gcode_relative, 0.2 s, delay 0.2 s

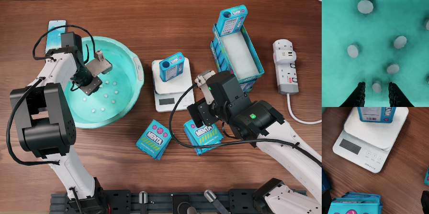R 275 -72 162, 47 28 -84, 53 -85 1, 88. L 385 291 20, 8 -7 -99, -70 -71 -1, 22. Camera 25 43 903, 30 1 -95, -1 -100 -2

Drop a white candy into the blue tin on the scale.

T1 G91 G1 X0.0 Y0.4 Z0.6 A0.4 B-0.2 C0.2 S88.2
T2 G91 G1 X0.0 Y0.4 Z0.3 A0.1 B0.1 C0.2 S22.2
